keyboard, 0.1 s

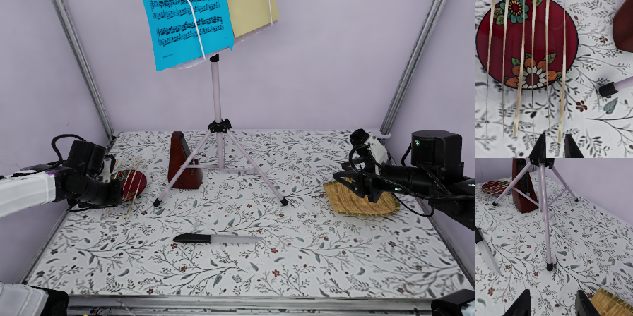R 241 433 455, -66 40 64, 66 -9 74, 36. L -349 563 494, 1 84 54, 100 -6 7, 17. Camera 663, -1 65 76, 100 2 0

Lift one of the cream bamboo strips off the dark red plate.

R> a2 f1 s1 q1 l1 x1 L> d1 f3 s1 k1 x1
